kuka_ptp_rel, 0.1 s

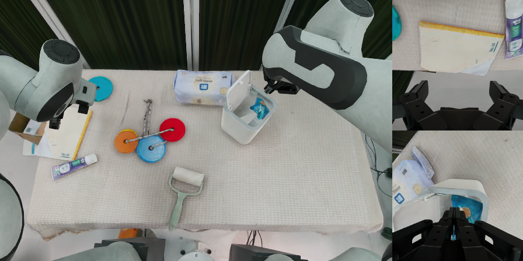R joints 45 0 -41 -130 15 133 -13, 534 -178 234, 7 20 -98, -60 -77 -20, 1. L joints 20 0 0 -142 46 141 25, 437 480 168, -3 47 -88, -100 -6 0, 85. Camera 113 18 871, 38 3 -92, 7 -100 0

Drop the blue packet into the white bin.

R: PTP_REL {A1 0.10, A2 0.50, A3 -0.10, A4 -0.10, A5 0.50, A6 0.48, A7 -0.59}
R: GRIP(0.4)
